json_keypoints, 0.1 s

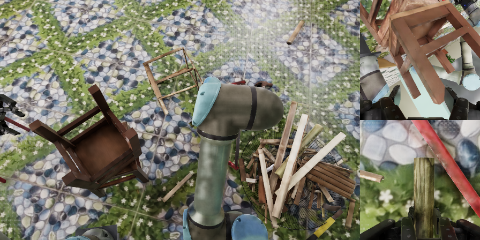R 585 -263 32, 0 0 -100, -87 -50 0, 31. L 438 462 448, -50 -84 -21, 66 -53 53, 68. Camera 62 -62 1187, 40 -5 -91, -12 -99 0
{"right": {"points": [585.4, -262.5, 151.6, 607.1, -250.1, 31.5, 563.1, -275.2, 31.6]}, "left": {"points": [497.7, 563.1, 473.2, 467.0, 439.0, 471.7, 408.3, 485.5, 424.8]}}

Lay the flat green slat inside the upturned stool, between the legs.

{"right": {"points": [585.8, -262.6, 162.4, 604.4, -252.0, 42.4, 566.6, -273.5, 42.5]}, "left": {"points": [497.7, 563.2, 473.4, 466.9, 439.1, 471.8, 408.3, 485.6, 425.0]}}
